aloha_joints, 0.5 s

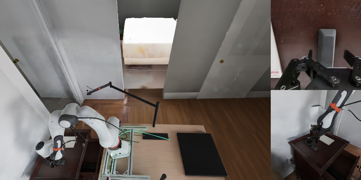R joints -9 37 18 -123 -29 156 31, 533 108 278, -2 -1 -100, 0 100 -1, 78. Camera -218 537 1647, 2 -72 -69, -100 -3 0
[-0.164, 0.649, 0.311, -2.148, -0.507, 2.726, 0.546, 0.89]

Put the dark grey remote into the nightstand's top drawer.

[-0.145, 0.715, 0.283, -2.118, -0.545, 2.781, 0.557, 0.82]
